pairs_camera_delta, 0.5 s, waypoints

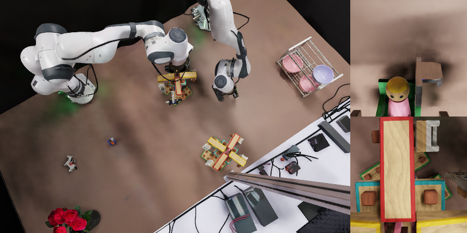R 10 -242 1125, 1 22 97, 99 -10 2, 6. L 407 -185 1381, 46 0 89, -40 -89 21, 68. Camera 1329, 0 -23 -97

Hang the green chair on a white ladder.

R: position x=+0 y=+0 z=+0 rotation rx=+0.0 ry=+0.0 rz=+0.0 grip=-6 | L: position x=+0 y=+0 z=+0 rotation rx=+0.0 ry=+0.0 rz=+0.1 grip=-40
